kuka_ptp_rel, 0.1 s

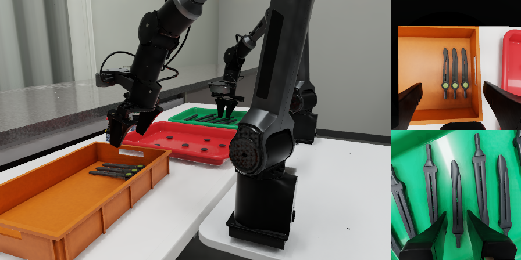R joints -25 102 -55 17 51 -103, 286 -376 31, 9 19 -98, 94 -35 1, 28. L joints -20 86 -48 13 35 -37, 306 207 106, 41 3 -91, 7 -100 0, 100. Camera -89 745 293, 39 -88 -27, -91 -41 0

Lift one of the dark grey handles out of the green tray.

R: PTP_REL {A1 -0.03, A2 0.27, A3 0.17, A4 0.11, A5 -0.41, A6 -0.21}
R: GRIP(28.3)
